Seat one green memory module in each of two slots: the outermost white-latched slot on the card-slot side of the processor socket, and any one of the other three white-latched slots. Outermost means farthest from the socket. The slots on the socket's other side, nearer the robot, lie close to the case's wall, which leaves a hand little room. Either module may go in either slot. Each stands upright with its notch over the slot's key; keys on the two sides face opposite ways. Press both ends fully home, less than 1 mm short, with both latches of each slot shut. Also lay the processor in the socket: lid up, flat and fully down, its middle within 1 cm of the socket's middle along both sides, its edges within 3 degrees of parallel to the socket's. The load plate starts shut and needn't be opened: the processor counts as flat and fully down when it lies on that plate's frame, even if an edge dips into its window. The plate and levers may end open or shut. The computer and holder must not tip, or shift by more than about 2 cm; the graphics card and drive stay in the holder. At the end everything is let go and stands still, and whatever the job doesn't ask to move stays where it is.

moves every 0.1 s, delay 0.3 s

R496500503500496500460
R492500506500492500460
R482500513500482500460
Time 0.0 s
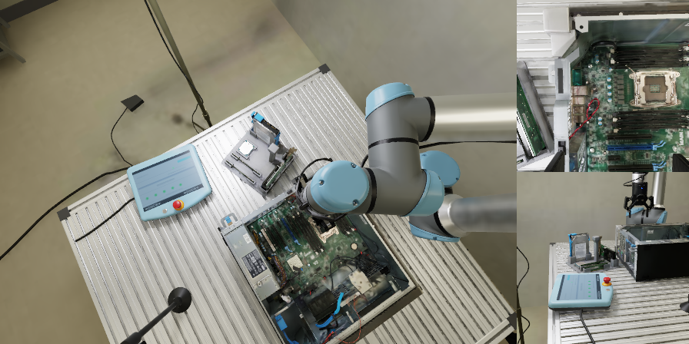C577 R535665264503600501547499412087

R472499520499473500490
R461499528499461500460
R452499534499452501464
R445500539499445501475
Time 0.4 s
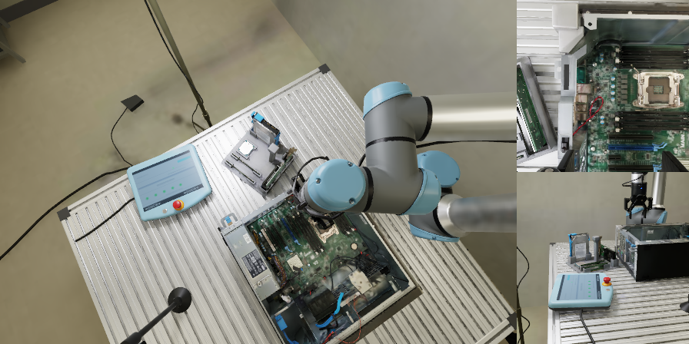C577 R533665265503600501555499416058

R441500542499441501475
R439500543499439501486
R438500544499439500500
R438503544499438500500
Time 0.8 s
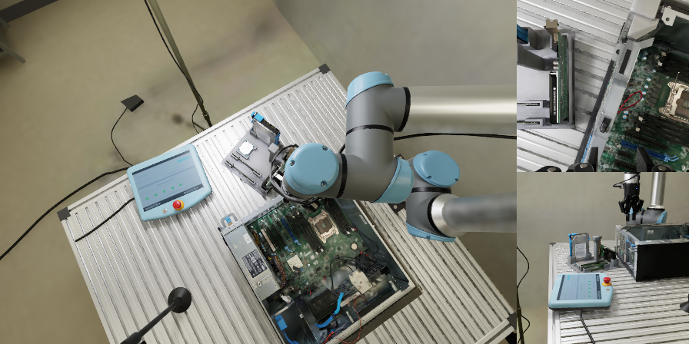C577 R521665273502600501583499445024

R438506545499438500500
R438514544499438501500
R439522544499438501500
R441538542499439501500
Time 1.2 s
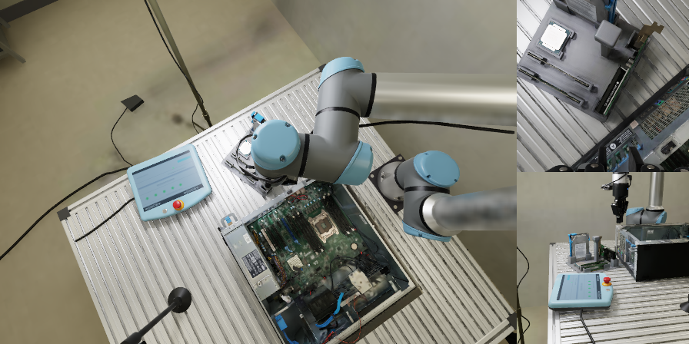C577 R506665284501600501600499493022

R443552541499440500500
R453565533499448500500
R463573527499455500500
R475570518499468500500
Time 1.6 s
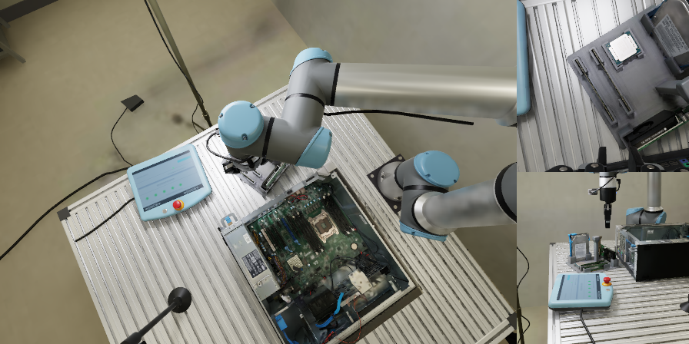C577 R492672294500600501590499544022

R485566512499477500500
R492553507499486500500
R496542504500492500500
R499527502500496500500
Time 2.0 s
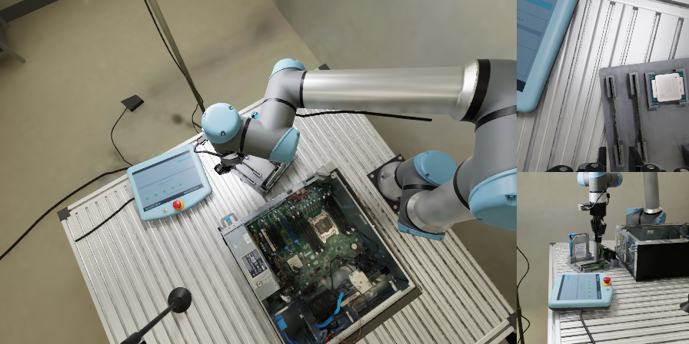C577 R483688300500600500569500572022

R500517501
R500509500
R500505500
R500503500
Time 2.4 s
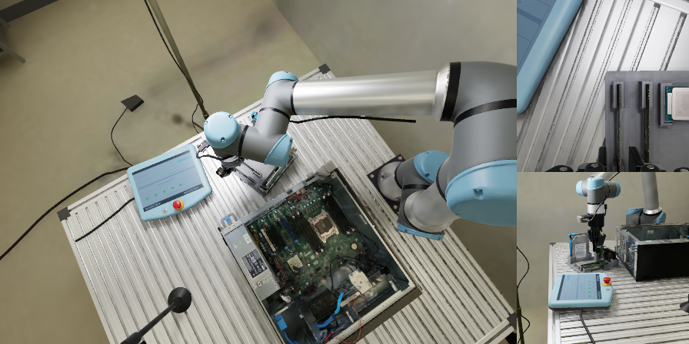C577 R482697301500600500564500576022

hold
hold
hold
hold
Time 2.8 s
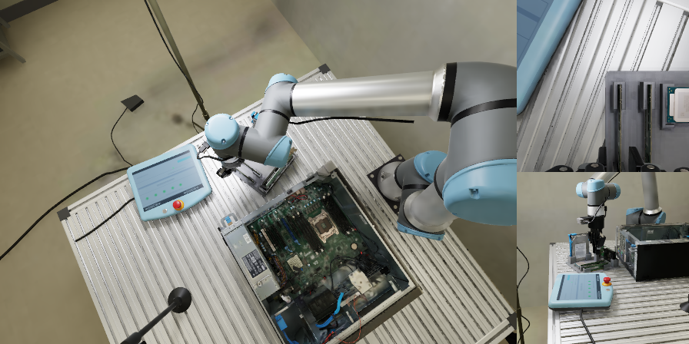C577 R482699301500600500564500577022

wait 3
R502504501
R503509502500499500500
R505520503
R506531504500498500500
R506538504
R504543503
R503541502
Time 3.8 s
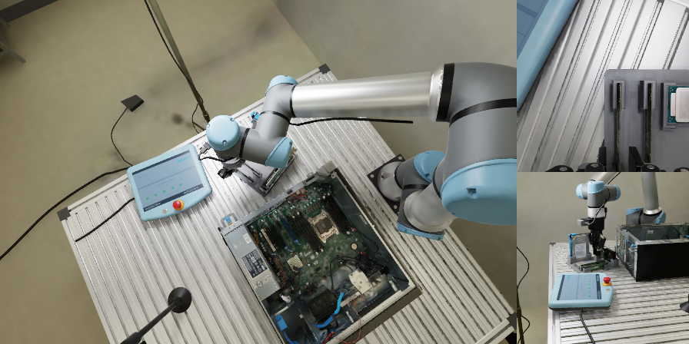C577 R483702301500600500564500577022

R501537502
R501529502
R500523501
R500515501
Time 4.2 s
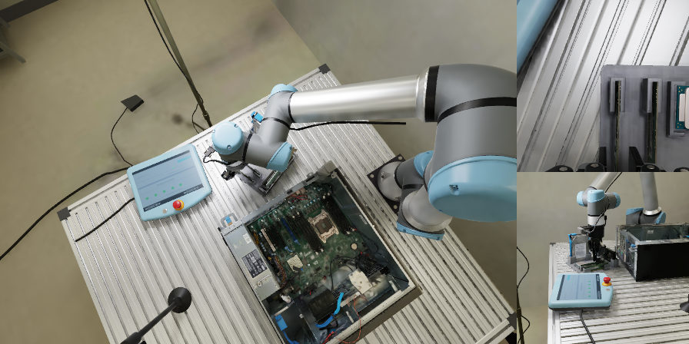C577 R484712301500600500563500578022

R500509501
R500505501
R500502501
hold
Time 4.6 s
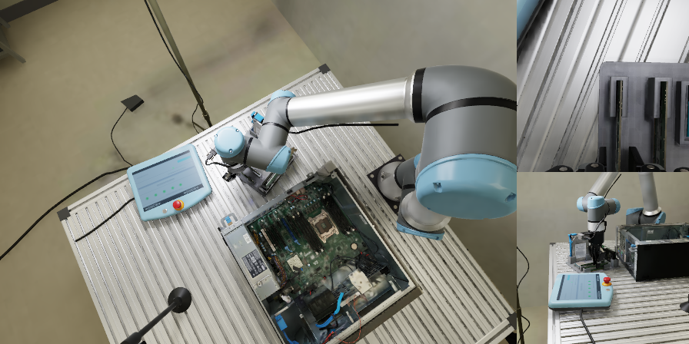C577 R484717302500600500563500578022

hold
hold
hold
R500499500500500500478
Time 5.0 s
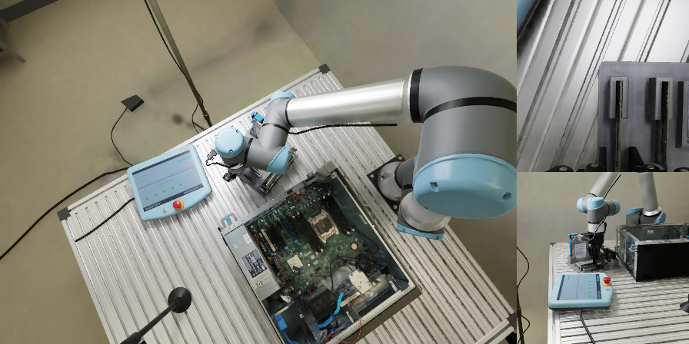C577 R484717302500600500563500578022

R500499500500499500478
R500499500500499500478
hold
R500499500500500500492
hold
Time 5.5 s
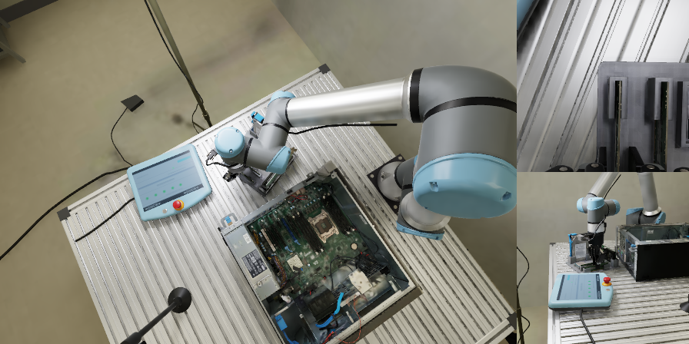C577 R484718302500600500563500578008

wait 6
R499496500
R499492500
R500484500
R500476500
R500465499
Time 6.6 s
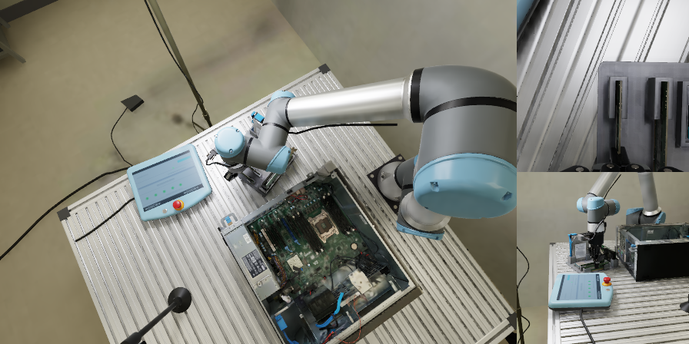C577 R484717302501600500563500578002

R500456499
R501445498
R502435497
R506424494500501500498
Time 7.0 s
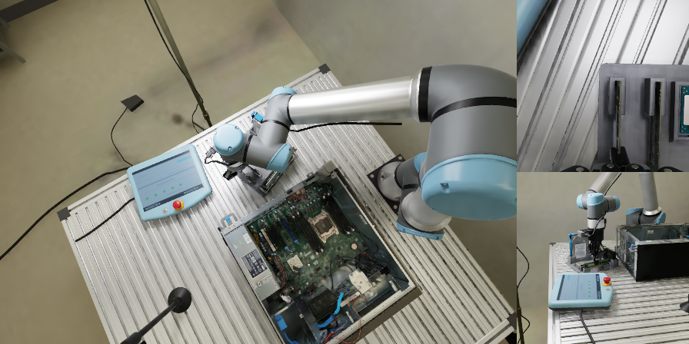C577 R484710302500600500563500578002

R509416490500502500498
R516411483500504500498
R522408477500505500498
R532413467500506500498
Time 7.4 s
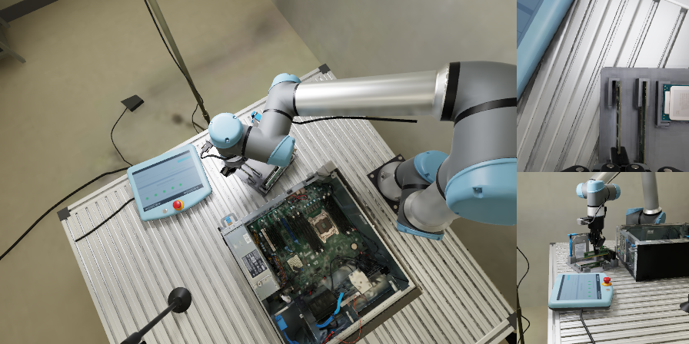C577 R485694301500600500563500578002

R540418459500507500498
R550431450500508500498
R557442442500509500498
R564458436500509500498
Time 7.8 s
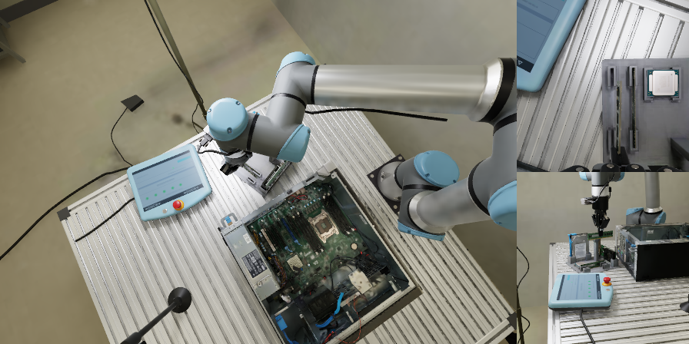C577 R490673295500600500567500575002

R569472432500510500498
R571486429500510500498
R573497428500511500498
R572512428500511500498
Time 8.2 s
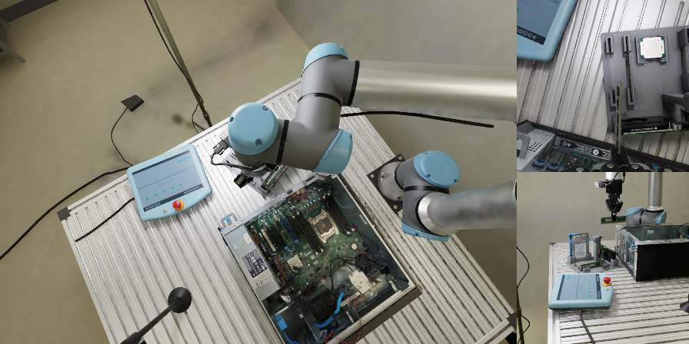C577 R504659281500600500572500569002

R571523430500511500498
R566539435500510500498
R561552439500509500498
R553567448500508500498
